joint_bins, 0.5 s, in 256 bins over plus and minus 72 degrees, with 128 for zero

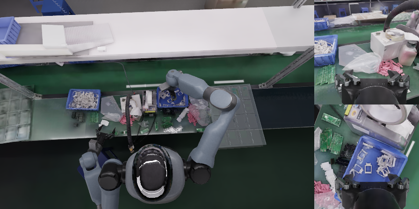R joints -123 -66 73 85 41 -15 -57, 516 -134 124, 0 0 -100, 91 41 0, 94. L joints 110 -80 -74 -136 -14 34 45, 298 334 107, 79 -21 -58, -26 -96 -1, 95. Camera 66 -18 1287, 31 -1 -95, -5 -100 0

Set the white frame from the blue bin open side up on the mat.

121 127 126 126 126 128 135 82 117 153 120 129 100 142 119 124
